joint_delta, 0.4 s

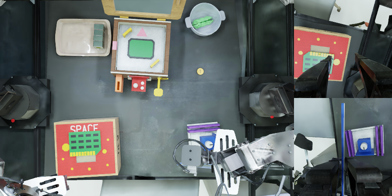R joints 22 -13 12 17 82 29, -185 -200 259, -32 0 -95, 94 -11 -32, 4. L joints -40 -14 10 -13 85 33, -236 265 282, -27 2 -96, -26 96 10, 39. Camera -10 6 886, 3 -2 -100, -1 -100 2

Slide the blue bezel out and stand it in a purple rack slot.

R723557417337590635496 L500500500500500500501
